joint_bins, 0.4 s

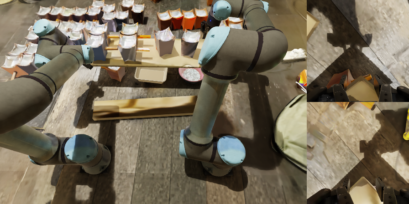R joints 78 -63 78 -104 -89 -145, 676 -308 177, -2 2 -100, -72 -69 0, 49. L joints 91 -92 120 -131 -104 46, 480 385 175, 22 -22 -95, 71 70 0, 52. Camera -185 -5 937, 49 2 -87, 2 -100 -1

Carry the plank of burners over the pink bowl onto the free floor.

129 140 110 135 128 130 51 127 140 116 128 128 128 51
